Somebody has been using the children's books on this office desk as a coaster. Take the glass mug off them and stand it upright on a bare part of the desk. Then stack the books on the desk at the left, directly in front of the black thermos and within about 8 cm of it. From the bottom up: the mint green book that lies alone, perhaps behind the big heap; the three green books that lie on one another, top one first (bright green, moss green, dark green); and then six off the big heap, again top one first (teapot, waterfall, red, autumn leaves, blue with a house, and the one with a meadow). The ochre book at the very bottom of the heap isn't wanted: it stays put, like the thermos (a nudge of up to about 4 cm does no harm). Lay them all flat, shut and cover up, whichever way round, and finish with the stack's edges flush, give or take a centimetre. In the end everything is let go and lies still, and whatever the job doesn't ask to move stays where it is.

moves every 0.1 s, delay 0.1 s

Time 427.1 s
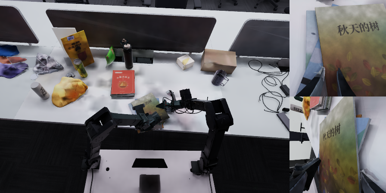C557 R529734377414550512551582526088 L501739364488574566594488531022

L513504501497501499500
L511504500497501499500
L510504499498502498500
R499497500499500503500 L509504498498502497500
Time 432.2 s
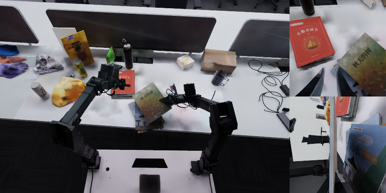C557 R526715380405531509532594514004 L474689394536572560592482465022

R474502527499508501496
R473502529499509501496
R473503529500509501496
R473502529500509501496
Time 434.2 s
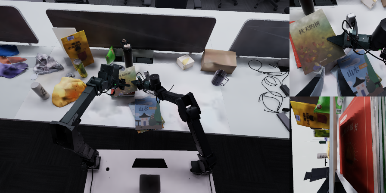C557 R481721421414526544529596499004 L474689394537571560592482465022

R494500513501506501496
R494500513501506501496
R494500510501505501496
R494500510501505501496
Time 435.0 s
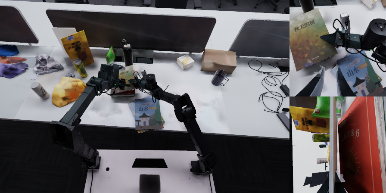C557 R477723425416526548528596498004 L474689394537571560592482465022

R499497506502504500496
R499496505502503500496
R500496505502503501496
R501497505502503501496
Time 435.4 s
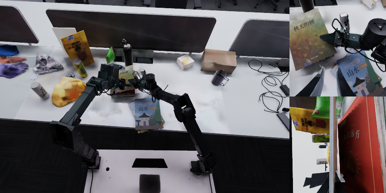C557 R477723426416526548528596497004 L474689394537571560592482465022

R501497505502503501496
R500497504502502501496
R500498502
R500498501
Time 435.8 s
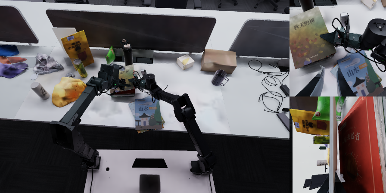C557 R477723427417525550528596498004 L474689394537571560592482465022

hold
hold
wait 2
R499502499500501500496
R498504498
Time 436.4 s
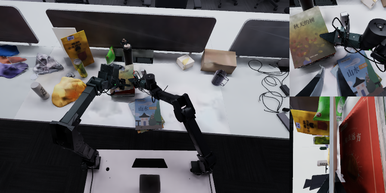C557 R477722427417524551527596498004 L474689394537571560592482465022

R498506497
R499507498500501499496
R500508499
R501508500
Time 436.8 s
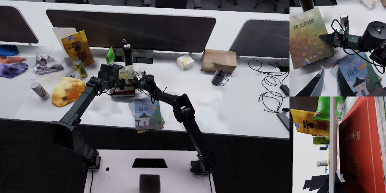C557 R476724426418524552527596498004 L474689394537571560592482465022

R501506500500500500507
R501504500
R500502500499500498514
R500501500499500495512
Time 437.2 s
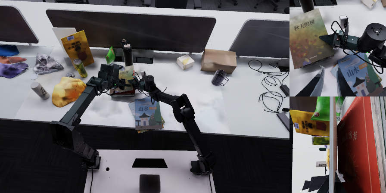C557 R476724426418524552527596498009 L474689394537571560592482465022

R500501500499500492535
R500500499499500489528
R499497499499500488540
R500495499500500488529
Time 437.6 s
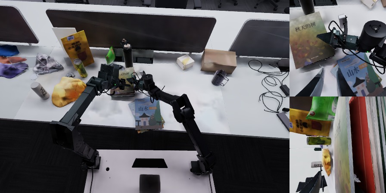C557 R475724426421533552537593498054 L474689394537571560592482465022

R501498499499500488533
R502501499499500488520
R505502499499500490510
R508504499499500491500
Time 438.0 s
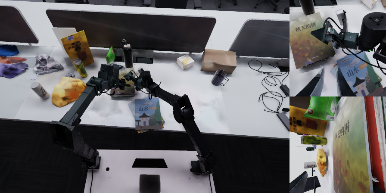C557 R475723426425542551548588499087 L474689394537571560592482465022

R515504499498500492500
R521500500499501493500
R524500501499501495500
R522502501499501496500
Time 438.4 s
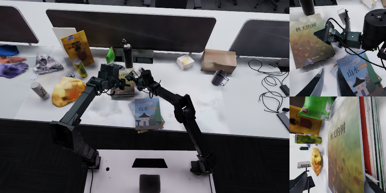C557 R480723426428547551554584498087 L474689394537571560592482465022

R516503499499500497500
R515494497
R516487496
R513490497
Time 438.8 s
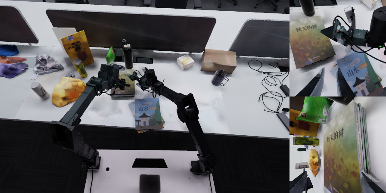C557 R485721426429547552555584498087 L474689394537571560592482465022

R508498498
R504507496497499498500
R502508495497499498500
R502507496497499498500
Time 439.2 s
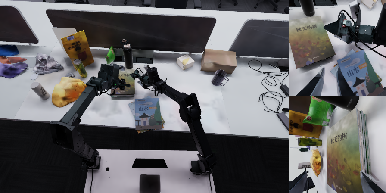C557 R487719427429547552554584499087 L474689394537571560592482465022

R502506496498499498500
R502505497
R501502499
hold
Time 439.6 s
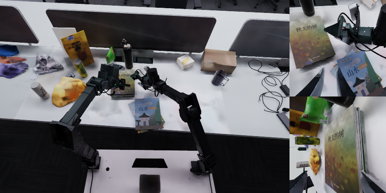C557 R487721426429549551556583498087 L474689394537571560592482465022

hold
hold
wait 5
R503497496 L501503498
R505495493 L502507496
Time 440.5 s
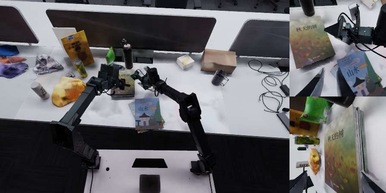C557 R488721425429549551556583497087 L474689393537571560592482465022

R512492484500500499500 L505514492500498500500
R517492477501500498500 L506518489501496500500
R521493472501500498500 L507521487501496500500
R522495472502500498500 L507521488501495500500
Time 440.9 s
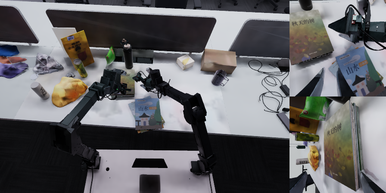C557 R493717416430551550558582497087 L476696388535572560593482467022

R522499472501500498500 L507521488501495500500
R523501472501500497500 L507522487502495500500
R523503471 L507522487502495500500
R523504471502500498500 L507522488502495500500
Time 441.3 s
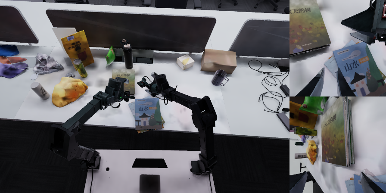C557 R502717404431553549560580498087 L479706382533572561594483470022

R522506471502500498500 L507521488502495500500
R522506472502499497500 L507521488502495501500
R522508472501499497500 L507521488501495501500
R523509471 L506522488501494500500
